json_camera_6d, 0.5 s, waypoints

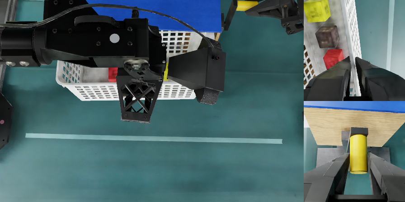R 203 -196 562, -76 14 64, 7 -96 29, 19. L -18 -31 508, 0 17 98, -10 98 -17, 3. Camera 690, -1 -29 -96
{"right": {"position": [0.203, -0.196, 0.562], "rotation": [-0.647, -0.260, -0.717, 0.065, -0.956, 0.288], "gripper": 0.019}, "left": {"position": [-0.018, -0.031, 0.508], "rotation": [0.995, 0.097, -0.021, -0.099, 0.980, -0.173], "gripper": 0.003}}

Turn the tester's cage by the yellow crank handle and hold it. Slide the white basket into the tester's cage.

{"right": {"position": [0.202, -0.194, 0.562], "rotation": [-0.649, -0.255, -0.717, 0.053, -0.955, 0.292], "gripper": 0.000}, "left": {"position": [-0.017, -0.071, 0.521], "rotation": [0.997, 0.081, -0.018, -0.083, 0.984, -0.155], "gripper": 0.000}}
